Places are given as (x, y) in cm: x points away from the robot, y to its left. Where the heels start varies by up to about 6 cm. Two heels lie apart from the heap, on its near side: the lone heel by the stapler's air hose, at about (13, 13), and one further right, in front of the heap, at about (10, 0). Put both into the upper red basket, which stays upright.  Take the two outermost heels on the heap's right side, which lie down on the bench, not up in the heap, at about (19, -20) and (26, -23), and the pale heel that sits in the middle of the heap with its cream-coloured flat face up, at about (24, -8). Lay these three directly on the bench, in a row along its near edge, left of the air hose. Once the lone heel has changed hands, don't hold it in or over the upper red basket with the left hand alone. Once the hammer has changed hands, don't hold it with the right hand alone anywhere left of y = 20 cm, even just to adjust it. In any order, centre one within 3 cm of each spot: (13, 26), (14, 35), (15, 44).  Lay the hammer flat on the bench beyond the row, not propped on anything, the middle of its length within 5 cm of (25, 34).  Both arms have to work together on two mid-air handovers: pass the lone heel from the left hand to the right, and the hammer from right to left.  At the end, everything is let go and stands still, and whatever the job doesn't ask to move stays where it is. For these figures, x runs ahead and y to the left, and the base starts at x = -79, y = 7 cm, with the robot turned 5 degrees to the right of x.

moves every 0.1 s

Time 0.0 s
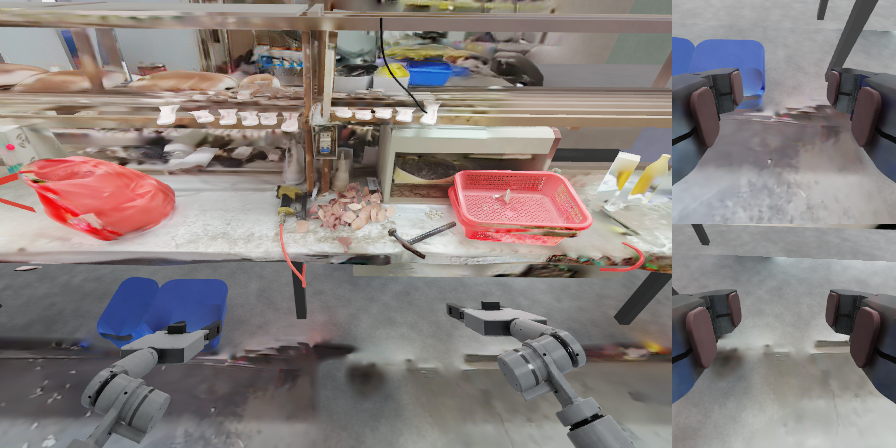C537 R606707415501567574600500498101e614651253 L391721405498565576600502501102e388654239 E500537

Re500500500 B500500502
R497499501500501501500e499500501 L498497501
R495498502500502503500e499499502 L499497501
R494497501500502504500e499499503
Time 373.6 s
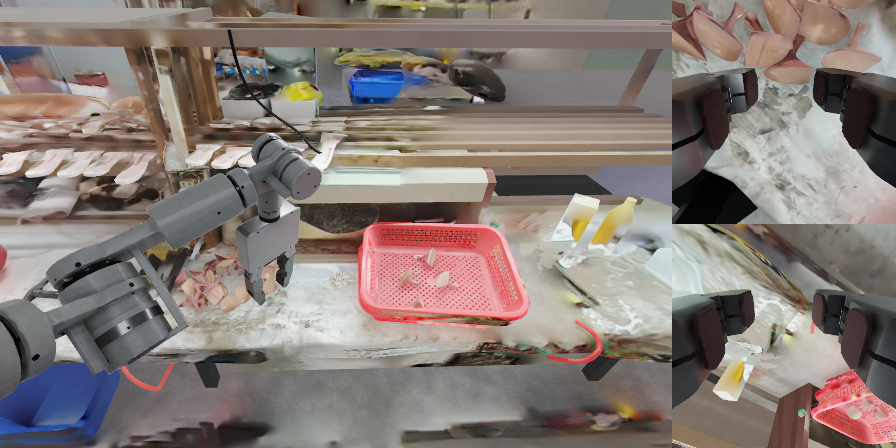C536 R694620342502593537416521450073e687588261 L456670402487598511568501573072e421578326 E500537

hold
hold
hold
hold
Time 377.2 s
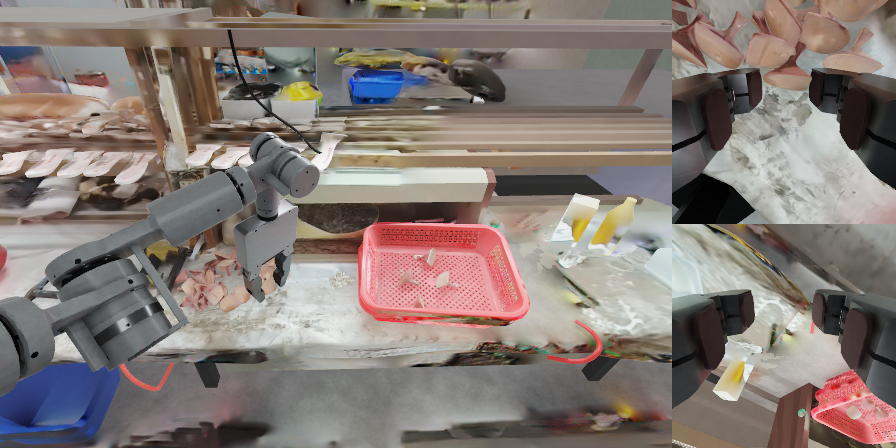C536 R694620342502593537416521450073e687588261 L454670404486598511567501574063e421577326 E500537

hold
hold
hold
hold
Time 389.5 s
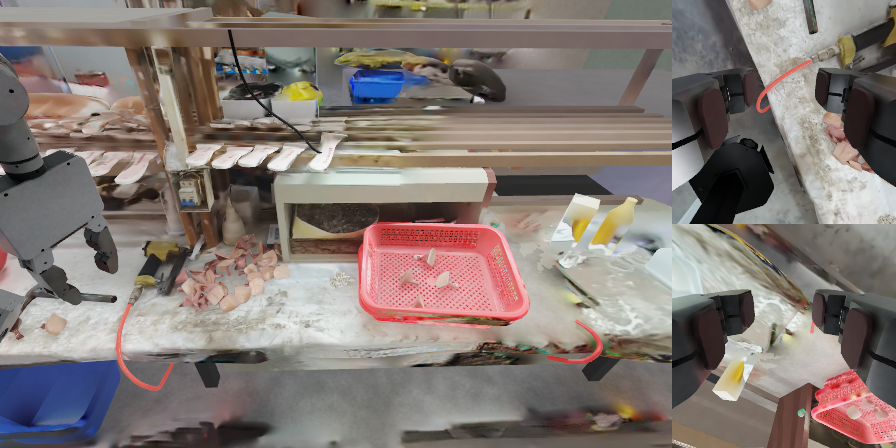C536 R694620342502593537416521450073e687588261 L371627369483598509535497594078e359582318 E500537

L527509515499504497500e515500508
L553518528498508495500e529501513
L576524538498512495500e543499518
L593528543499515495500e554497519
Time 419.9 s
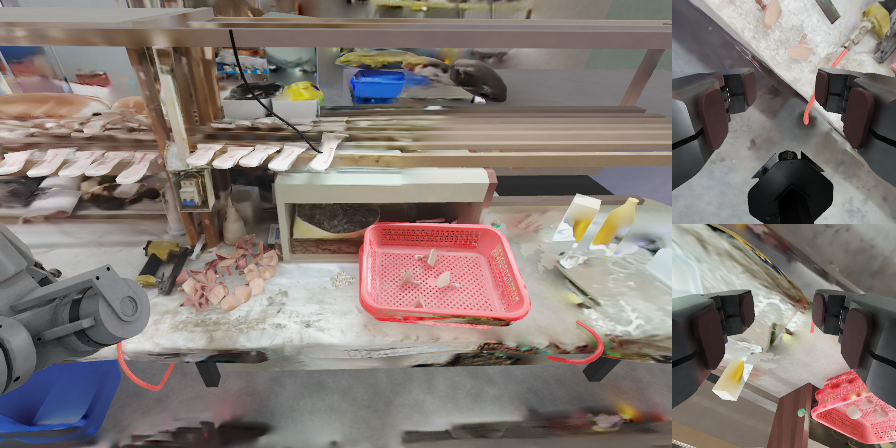C536 R694620342502593537416521450073e687588261 L351636351492597523574490567076e401599320 E500537

hold
hold
hold
hold
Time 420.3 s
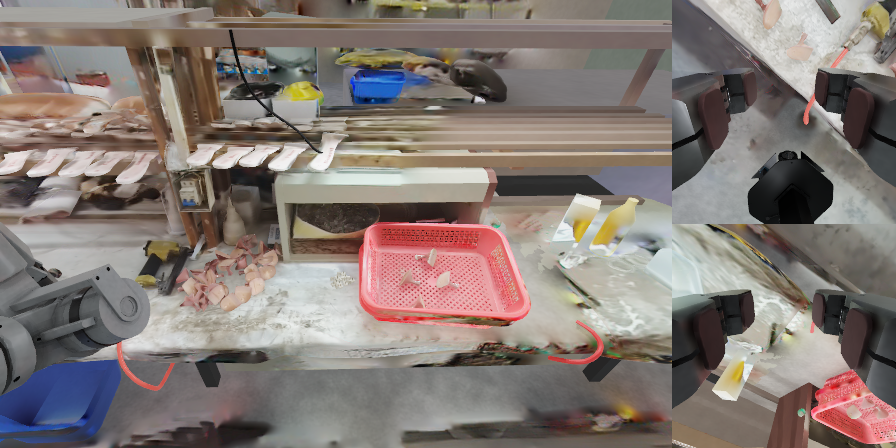C536 R694620342502593537416521450073e687588261 L351636351492597523574490567077e401599320 E500537

hold
hold
hold
hold
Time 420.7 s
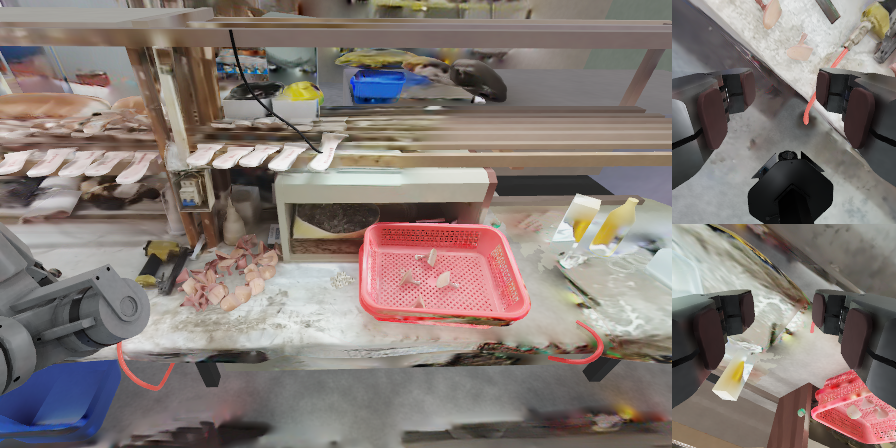C536 R694620342502593537416521450073e687588261 L351636351492597523574490567077e401599320 E500537

hold
hold
hold
hold
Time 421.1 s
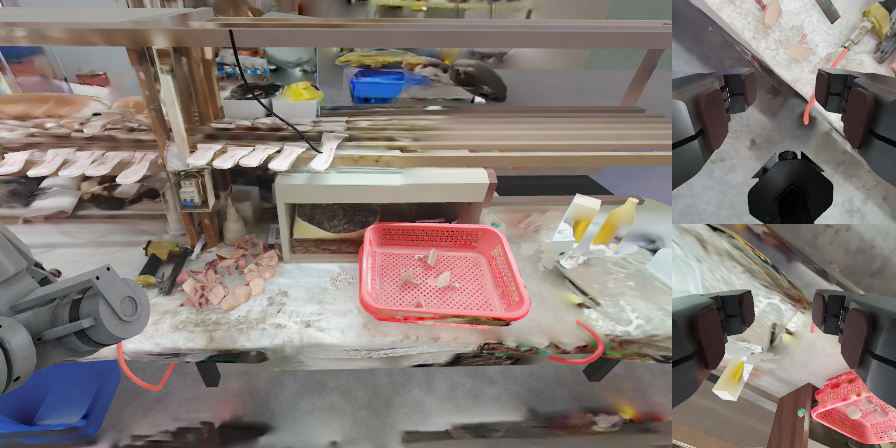C536 R694620342502593537416521450073e687588261 L351636351492597523574490567076e401599320 E500537

hold
hold
hold
hold
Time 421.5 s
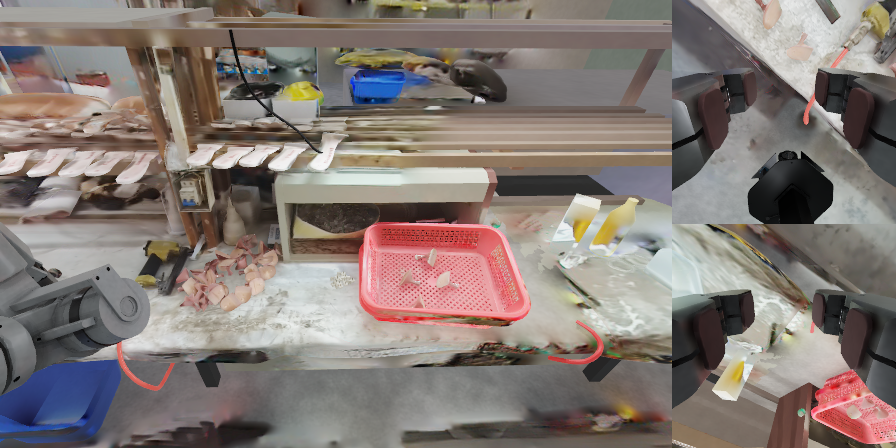C536 R694620342502593537416521450073e687588261 L351636351492597523574490567077e401599320 E500537

hold
hold
hold
hold
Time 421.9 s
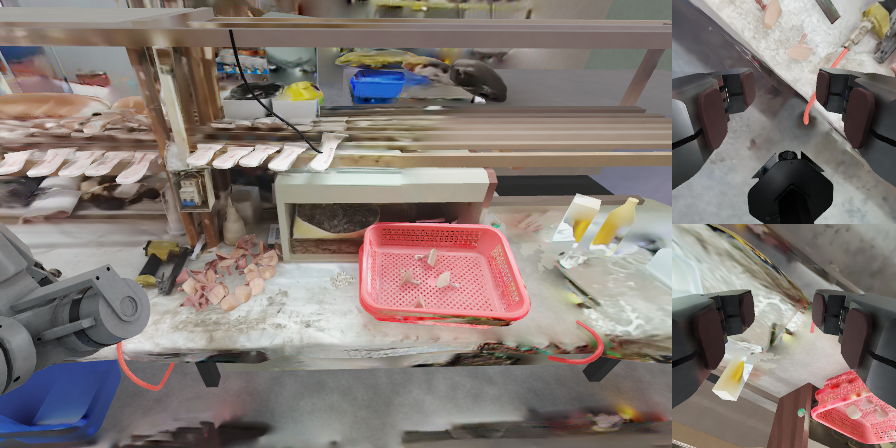C536 R694620342502593537416521450073e687588261 L351636351492597523574490567077e401599320 E500537

hold
hold
hold
hold
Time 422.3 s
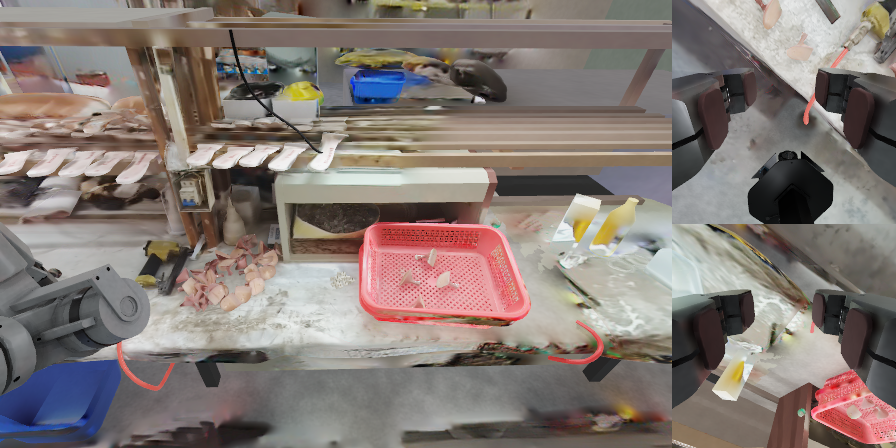C536 R694620342502593537416521450073e687588261 L351636351492597523574490567076e401599320 E500537

hold
hold
hold
hold
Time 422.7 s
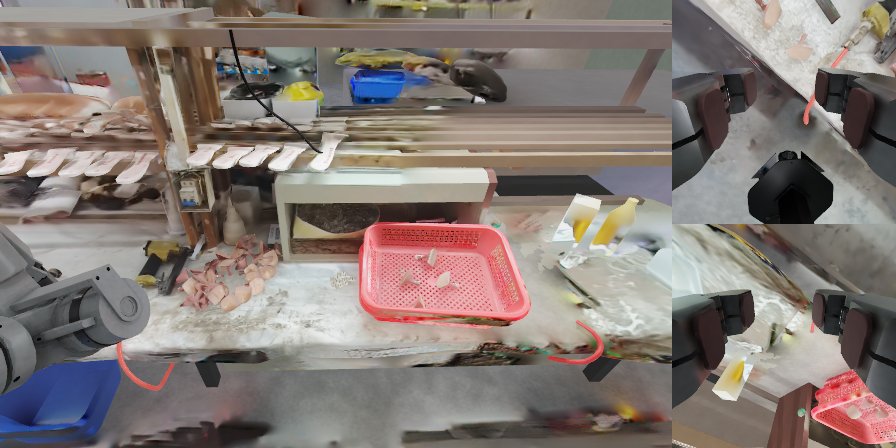C536 R694620342502593537416521450073e687588261 L351636351492597523574490567077e401599320 E500537

hold
hold
hold
hold
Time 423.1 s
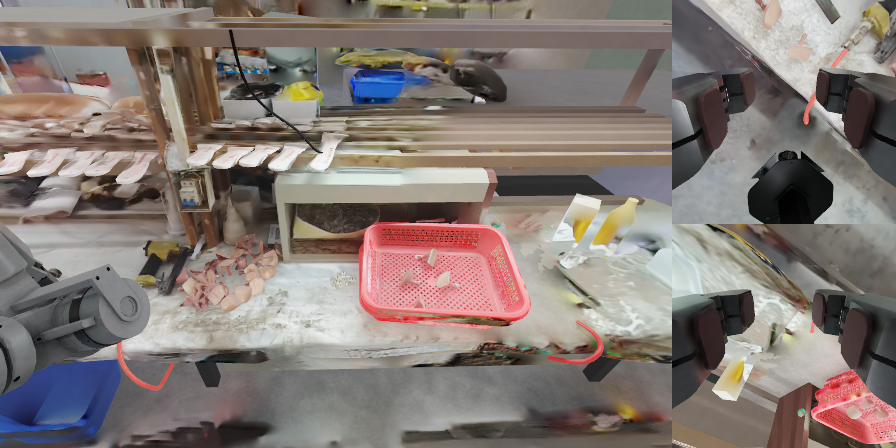C536 R694620342502593537416521450073e687588261 L351636351492597523574490567077e401599320 E500537

hold
hold
hold
hold
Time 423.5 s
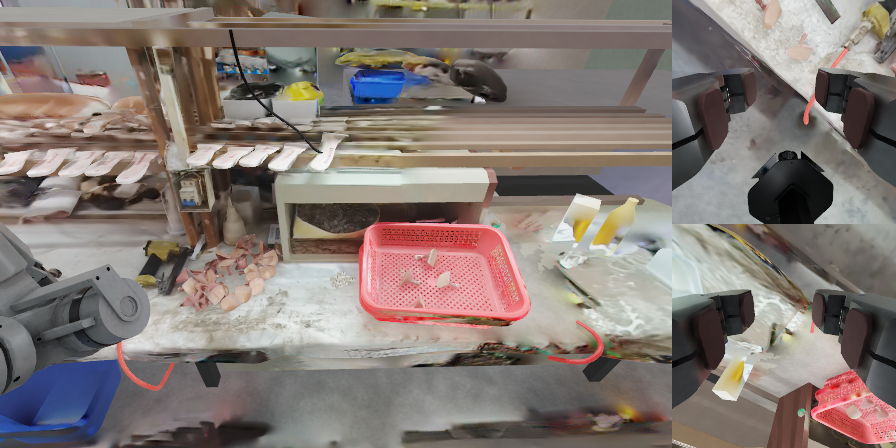C536 R694620342502593537416521450073e687588261 L351636351492597523574490567076e401599320 E500537

hold
hold
hold
hold
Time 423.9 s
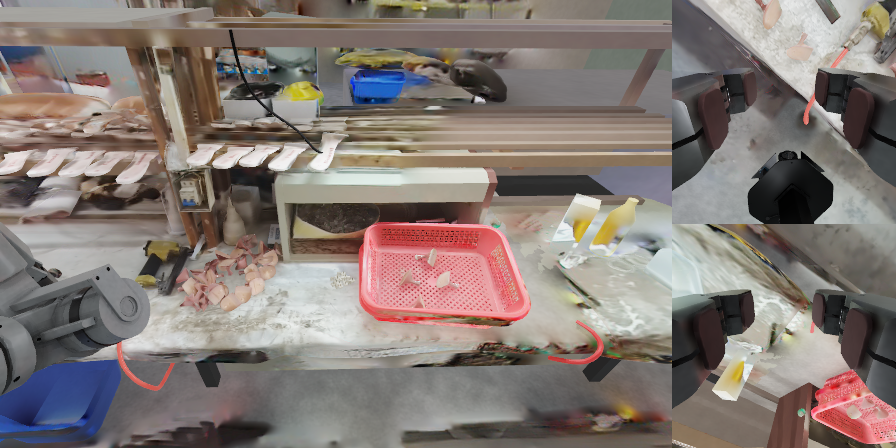C536 R694620342502593537416521450073e687588261 L351636351492597523574490567077e401599320 E500537

hold
hold
hold
hold
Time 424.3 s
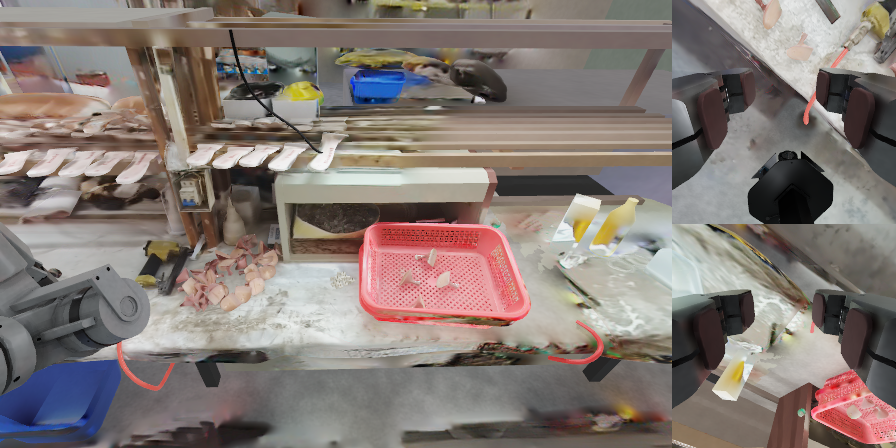C536 R694620342502593537416521450073e687588261 L351636351492597523574490567077e401599320 E500537

hold
hold
hold
hold
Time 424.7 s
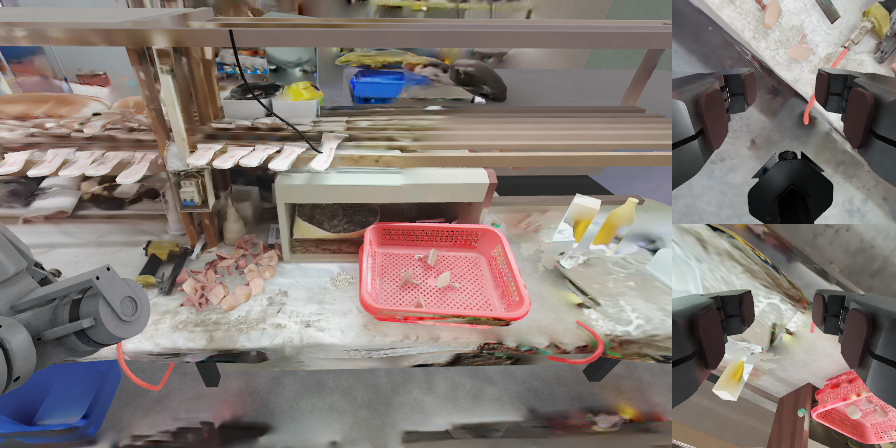C536 R694620342502593537416521450073e687588261 L351636351492597523574490567076e401599320 E500537

hold
hold
hold
hold
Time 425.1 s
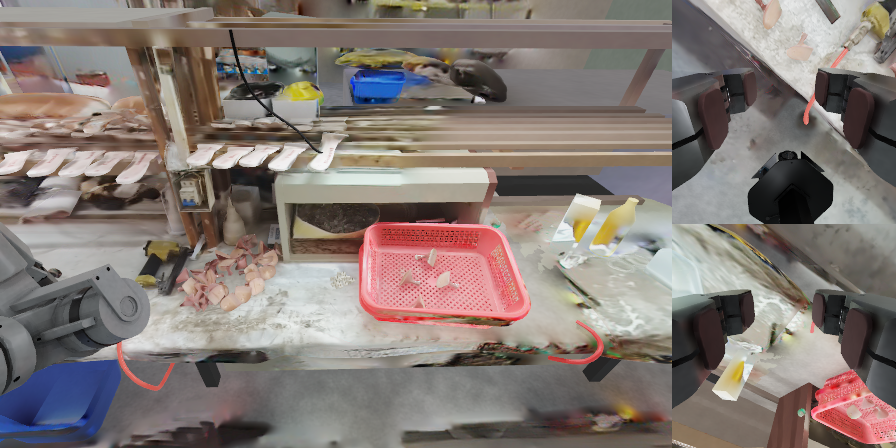C536 R694620342502593537416521450073e687588261 L351636351492597523574490567077e401599320 E500537

hold
hold
hold
hold
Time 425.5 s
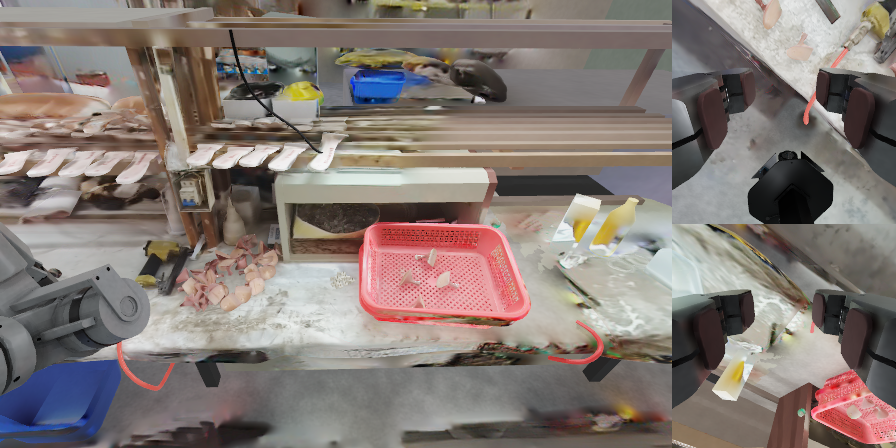C536 R694620342502593537416521450073e687588261 L351636351492597523574490567077e401599320 E500537

hold
hold
hold
hold
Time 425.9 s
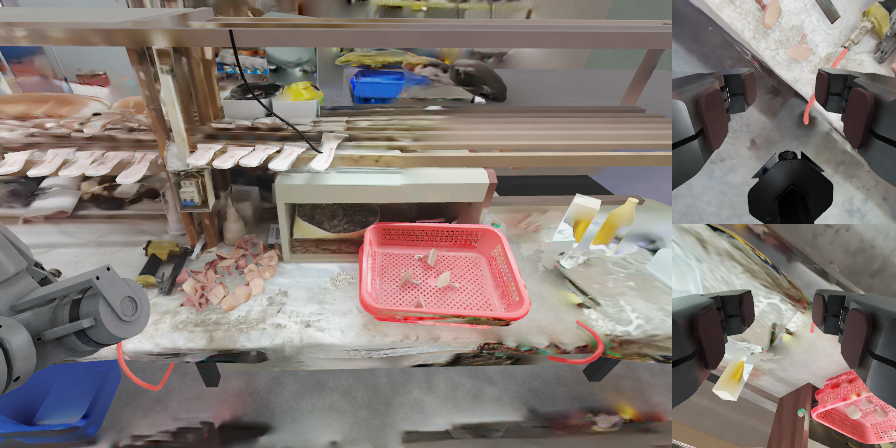C536 R694620342502593537416521450073e687588261 L351636351492597523574490567076e401599320 E500537

hold
hold
hold
hold
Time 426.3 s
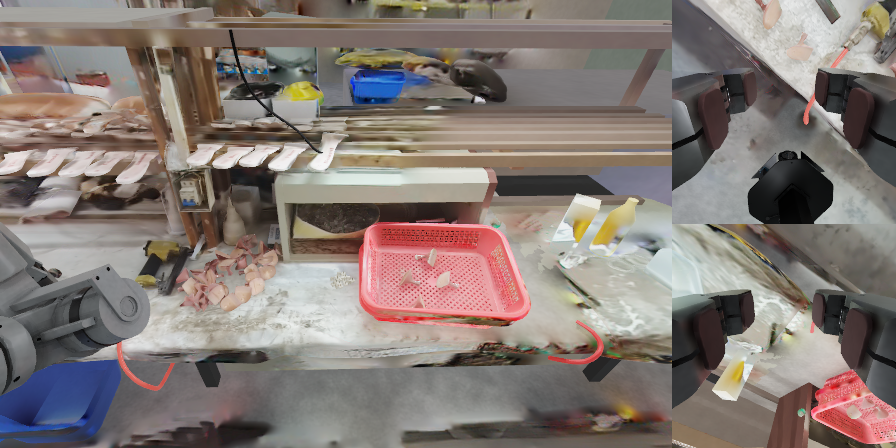C536 R694620342502593537416521450073e687588261 L351636351492597523574490567077e401599320 E500537

hold
hold
hold
hold
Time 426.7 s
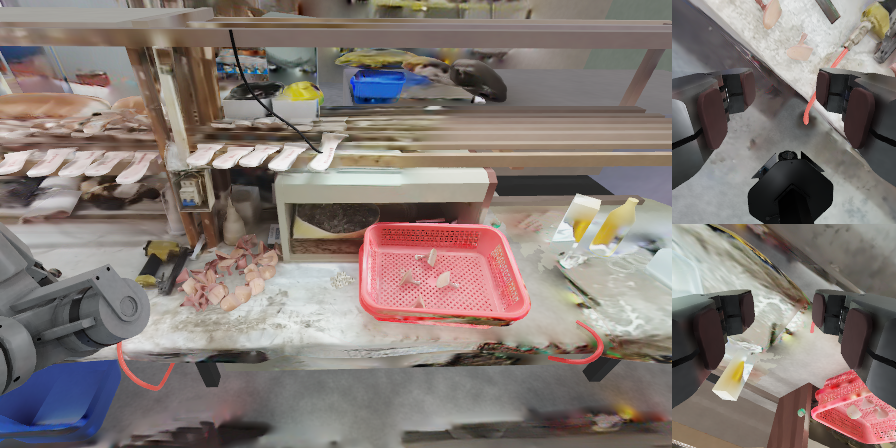C536 R694620342502593537416521450073e687588261 L351636351492597523574490567077e401599320 E500537

hold
hold
hold
hold
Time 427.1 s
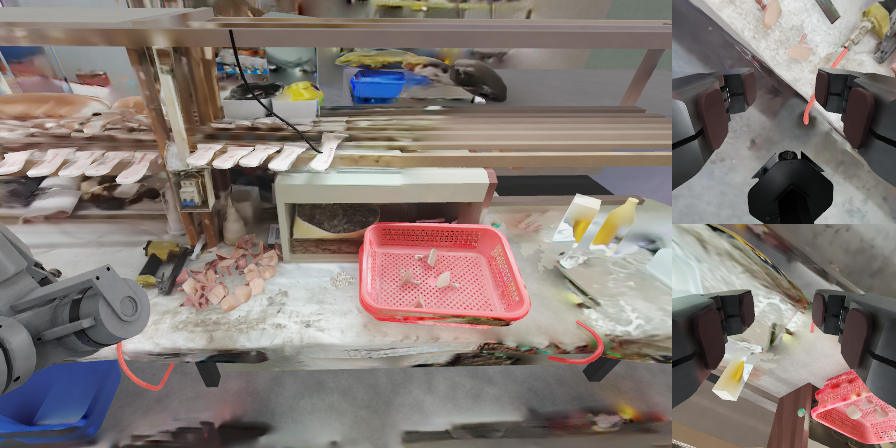C536 R694620342502593537416521450073e687588261 L351636351492597523574490567076e401599320 E500537

hold
hold
hold
hold
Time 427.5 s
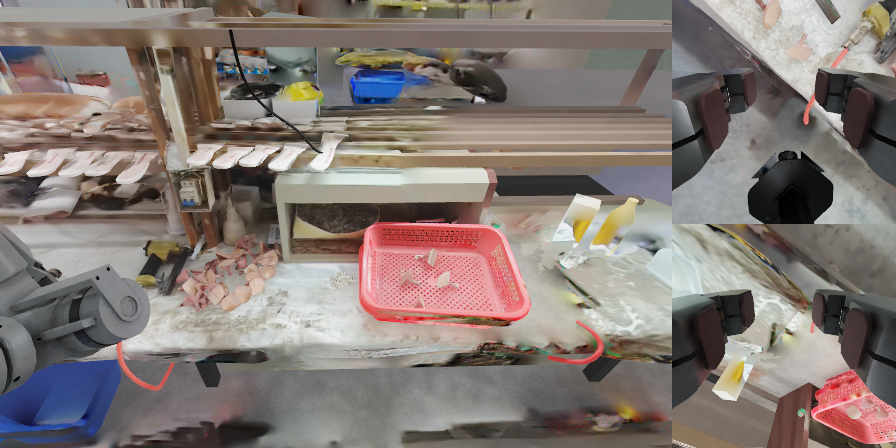C536 R694620342502593537416521450073e687588261 L351636351492597523574490567077e401599320 E500537

hold
hold
hold
hold
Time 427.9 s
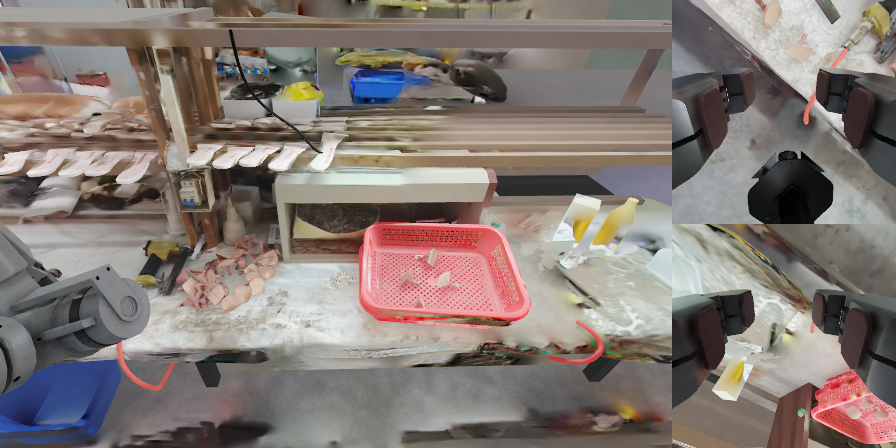C536 R694620342502593537416521450073e687588261 L351636351492597523574490567077e401599320 E500537

hold
hold
hold
hold
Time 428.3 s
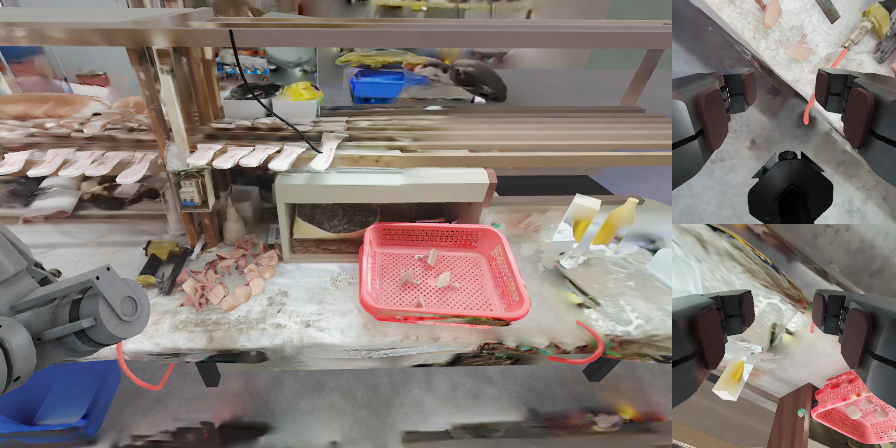C536 R694620342502593537416521450073e687588261 L351636351492597523574490567076e401599320 E500537

hold
hold
hold
hold
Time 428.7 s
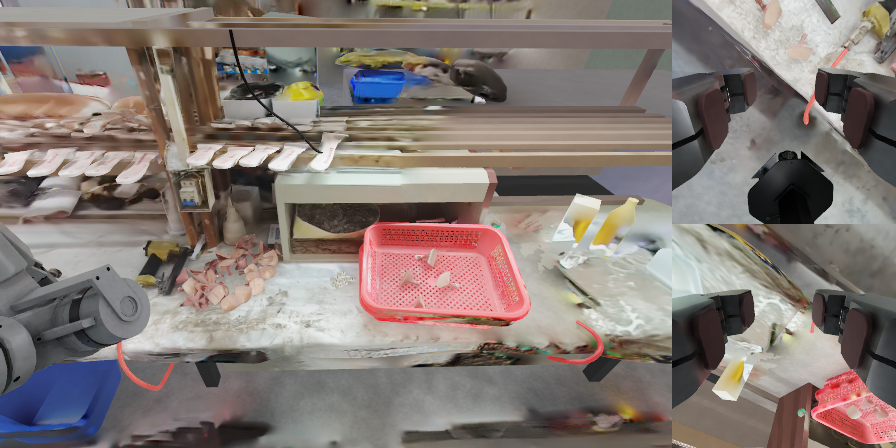C536 R694620342502593537416521450073e687588261 L351636351492597523574490567077e401599320 E500537

hold
hold
hold
hold
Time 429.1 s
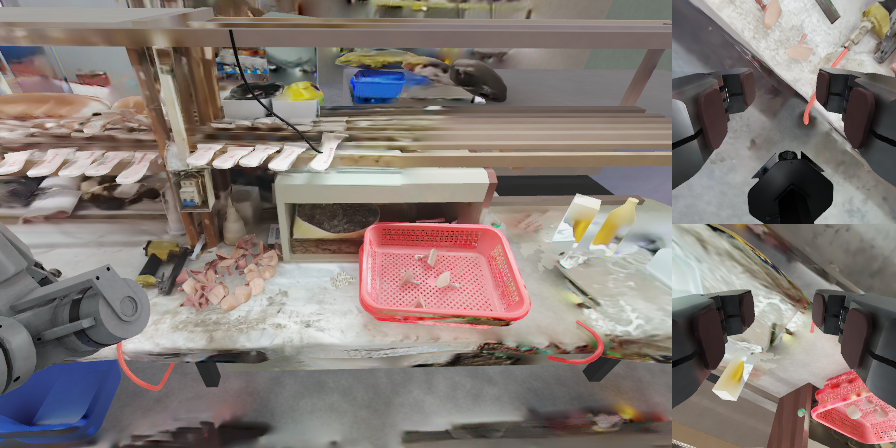C536 R694620342502593537416521450073e687588261 L351636351492597523574490567077e401599320 E500537

hold
hold
hold
hold
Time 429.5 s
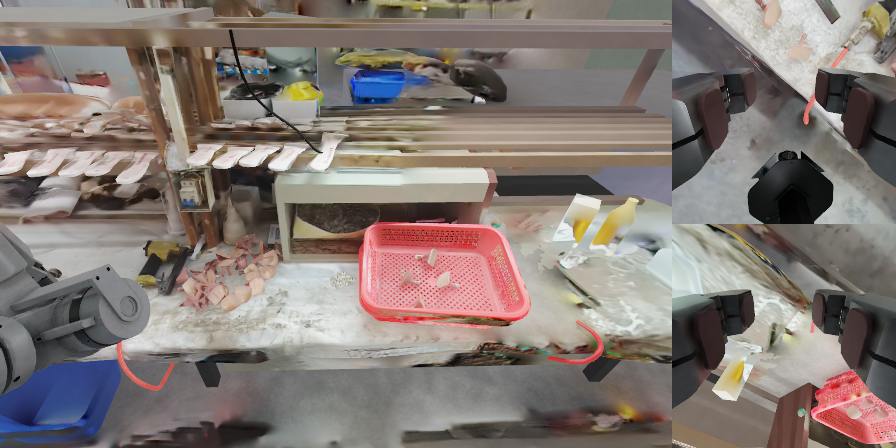C536 R694620342502593537416521450073e687588261 L351636351492597523574490567076e401599320 E500537

hold
hold
hold
hold
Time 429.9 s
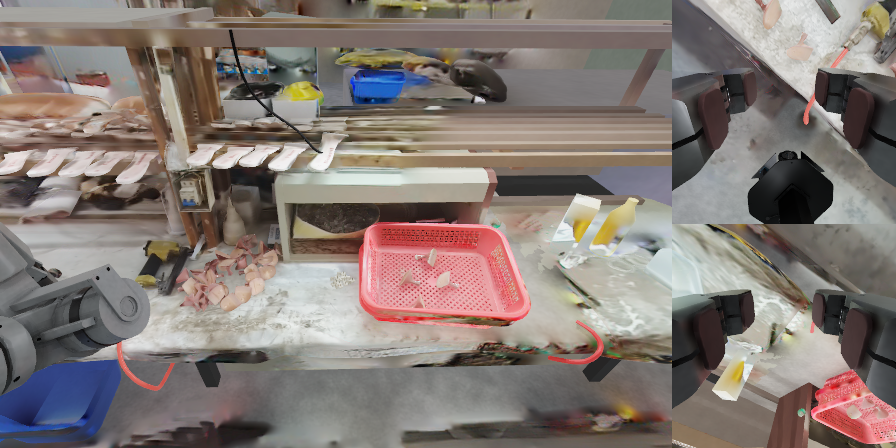C536 R694620342502593537416521450073e687588261 L351636351492597523574490567077e401599320 E500537

hold
hold
hold
hold
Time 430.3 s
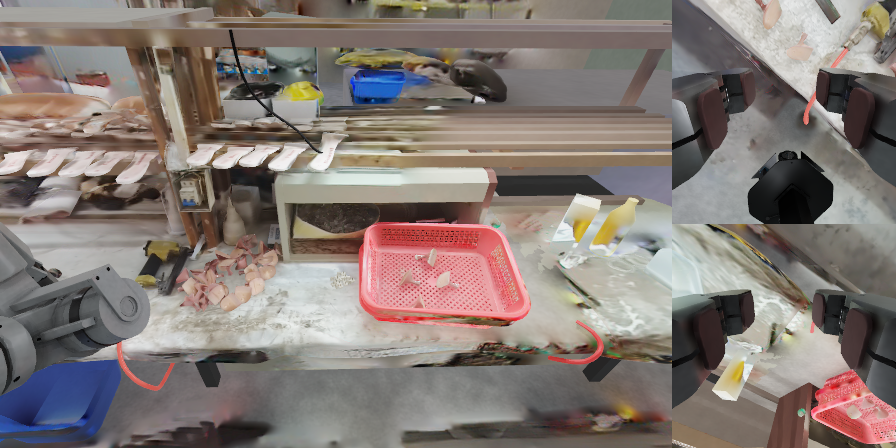C536 R694620342502593537416521450073e687588261 L351636351492597523574490567077e401599320 E500537

hold
hold
hold
hold
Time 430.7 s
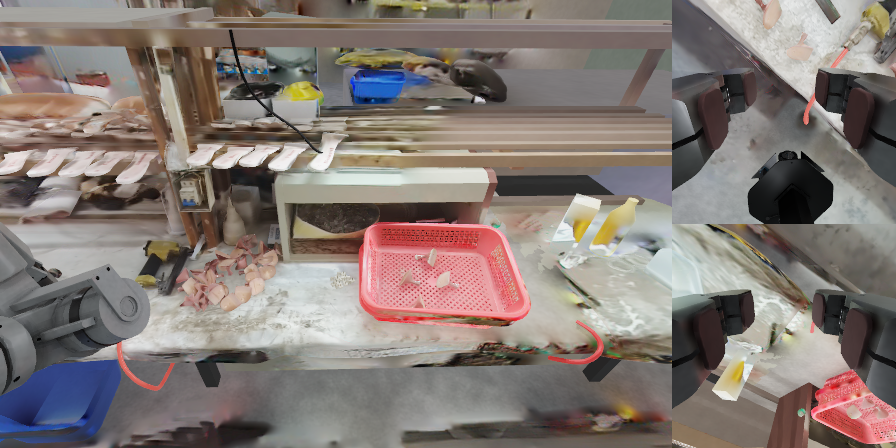C536 R694620342502593537416521450073e687588261 L351636351492597523574490567076e401599320 E500537

hold
hold
hold
hold
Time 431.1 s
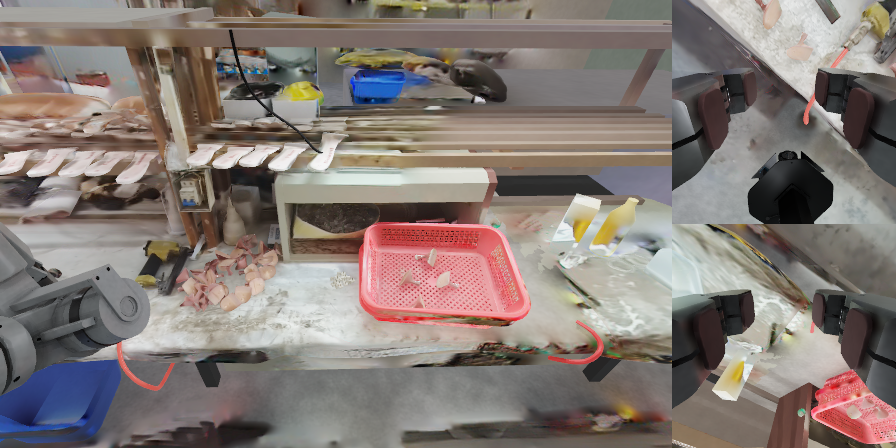C536 R694620342502593537416521450073e687588261 L351636351492597523574490567077e401599320 E500537

hold
hold
hold
hold
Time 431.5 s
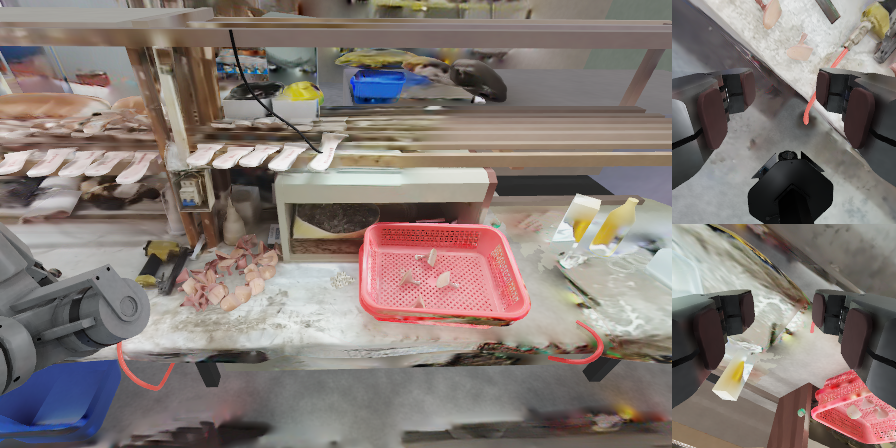C536 R694620342502593537416521450073e687588261 L351636351492597523574490567077e401599320 E500537

hold
hold
hold
hold
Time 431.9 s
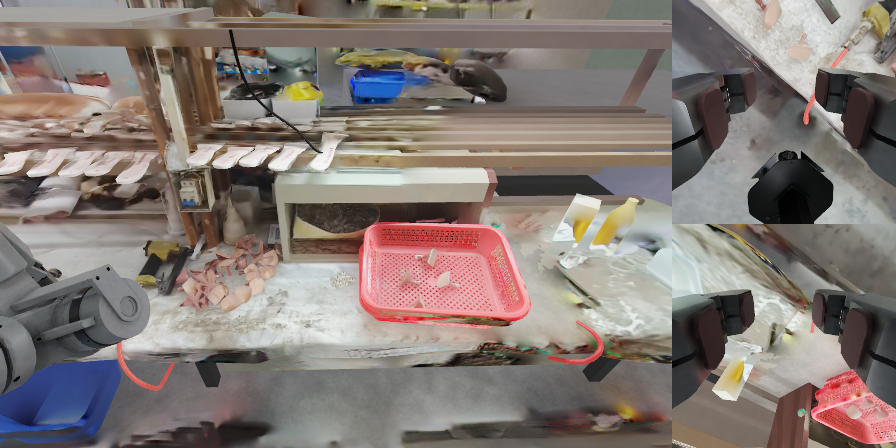C536 R694620342502593537416521450073e687588261 L351636351492597523574490567076e401599320 E500537

hold
hold
hold
hold
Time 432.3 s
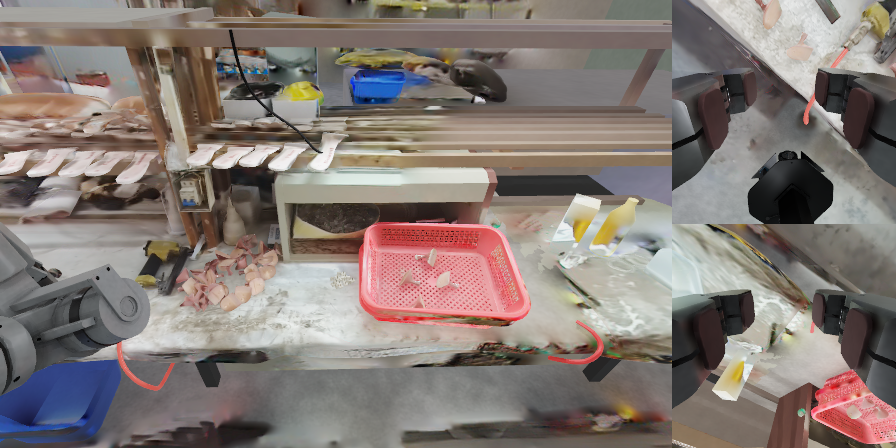C536 R694620342502593537416521450073e687588261 L351636351492597523574490567077e401599320 E500537

hold
hold
hold
hold
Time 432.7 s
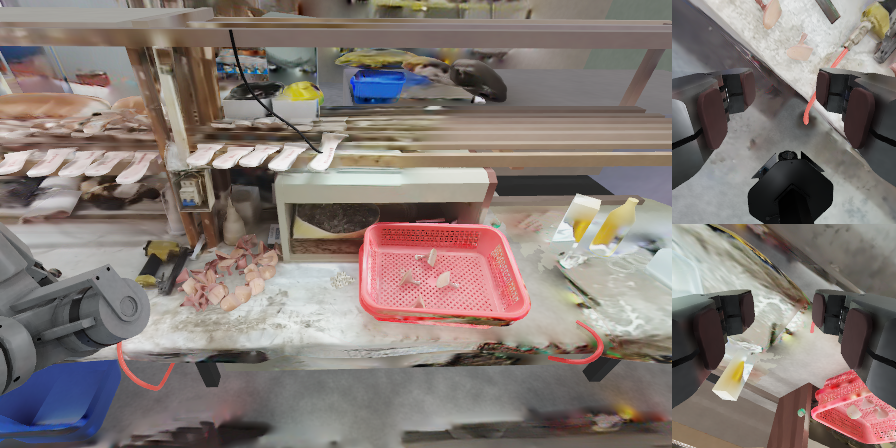C536 R694620342502593537416521450073e687588261 L351636351492597523574490567077e401599320 E500537

hold
hold
hold
hold
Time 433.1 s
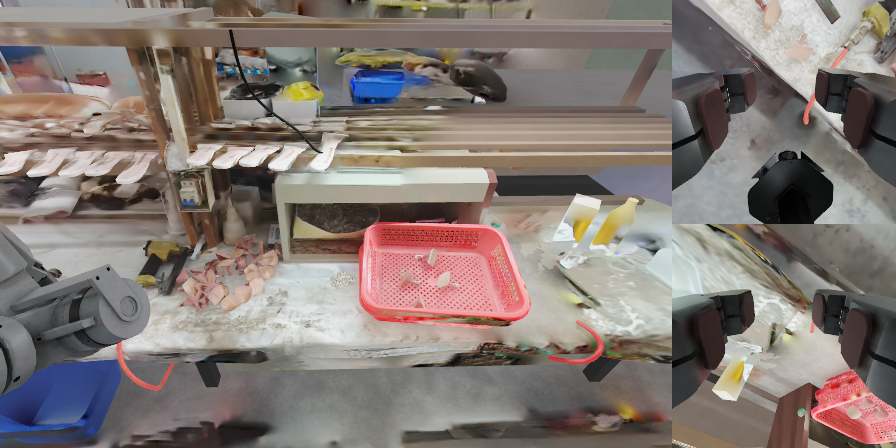C536 R694620342502593537416521450073e687588261 L351636351492597523574490567076e401599320 E500537

hold
hold
hold
hold
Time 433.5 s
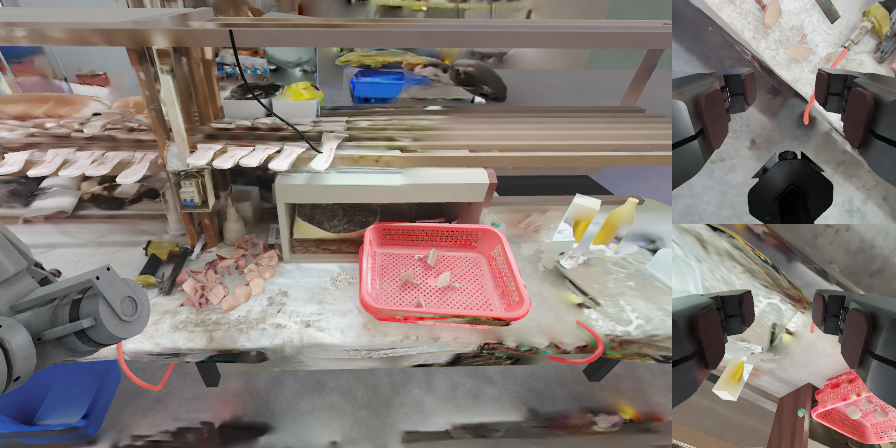C536 R694620342502593537416521450073e687588261 L351636351492597523574490567077e401599320 E500537

hold
hold
hold
hold
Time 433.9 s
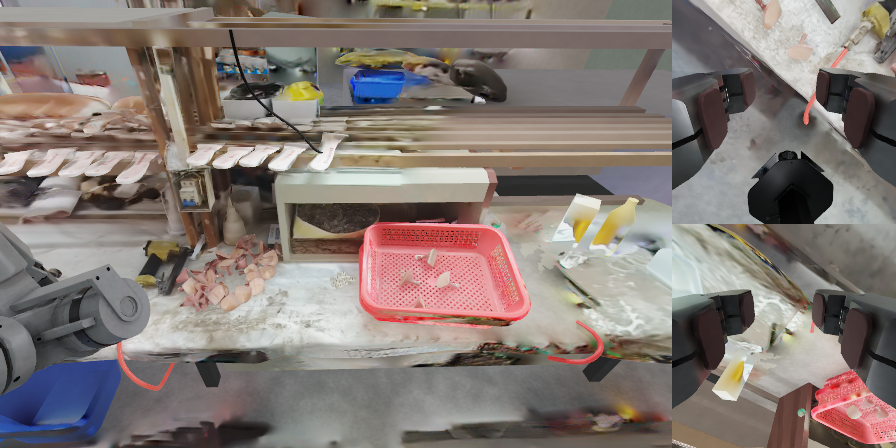C536 R694620342502593537416521450073e687588261 L351636351492597523574490567077e401599320 E500537

hold
hold
hold
hold
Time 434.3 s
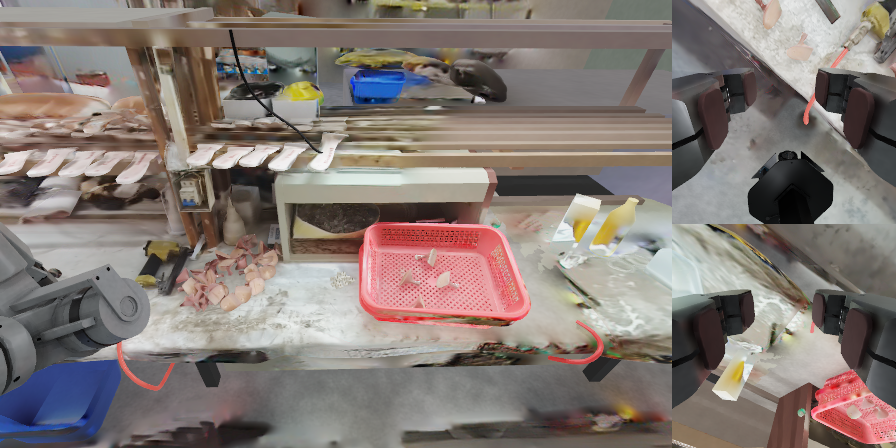C536 R694620342502593537416521450073e687588261 L351636351492597523574490567076e401599320 E500537

hold
hold
hold
hold
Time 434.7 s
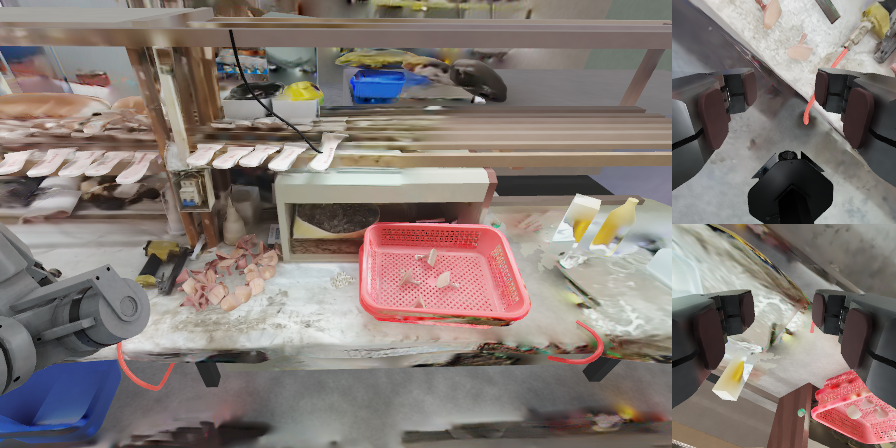C536 R694620342502593537416521450073e687588261 L351636351492597523574490567076e401599320 E500537

done
